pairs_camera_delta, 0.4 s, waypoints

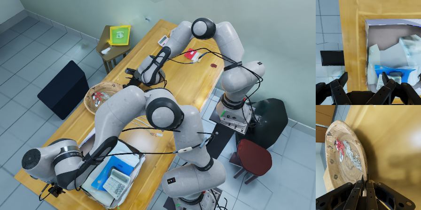R -227 -68 1476, -59 63 50, 71 10 70, 8. L -407 365 990, 3 53 85, 51 -74 45, 89. Camera 1229, -1 -55 -83

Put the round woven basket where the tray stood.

R: position x=+1 y=-22 z=-34 rotation rx=-0.1 ry=+0.2 rz=-0.1 grip=-7 | L: position x=-1 y=-1 z=+0 rotation rx=+0.1 ry=-0.1 rz=+0.0
